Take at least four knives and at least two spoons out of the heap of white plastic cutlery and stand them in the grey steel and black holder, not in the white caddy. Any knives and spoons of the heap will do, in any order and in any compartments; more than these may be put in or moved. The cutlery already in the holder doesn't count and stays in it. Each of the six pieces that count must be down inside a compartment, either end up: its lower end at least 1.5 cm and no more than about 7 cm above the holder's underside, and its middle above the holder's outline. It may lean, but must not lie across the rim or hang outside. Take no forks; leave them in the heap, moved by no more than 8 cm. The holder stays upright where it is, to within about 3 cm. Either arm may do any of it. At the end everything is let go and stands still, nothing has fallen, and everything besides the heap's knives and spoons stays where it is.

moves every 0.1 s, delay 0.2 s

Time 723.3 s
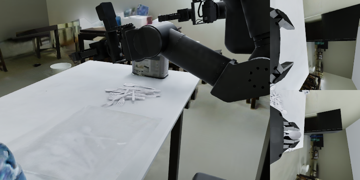C522 R533532546405517525525503597036e641477571 L458550454422530555558499582107e574544382

R502529498
R502528498
R503529498
R502517499
R501514499
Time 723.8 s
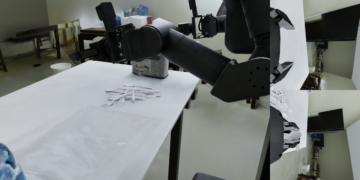C522 R534546545405517525526503597036e633486573 L458550454422530555558499582107e574544382

R501514499
R501515499
R501512499e499509497
R500509499e501508497
R501509499
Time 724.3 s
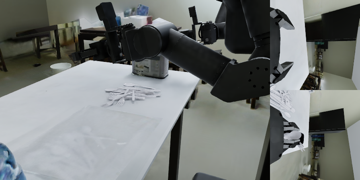C522 R535553545405517525526503597036e629491573 L458550454422530555558499582107e574544382

R500508498
R500508499
R500507500
R500504500500500500514
R499501499500500500510
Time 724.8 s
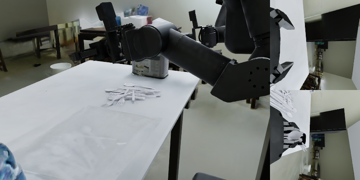C522 R536558545405517525525503597036e628494572 L458550454422530555558499582107e574544382

R499500499500500500507
hold
hold
hold
hold
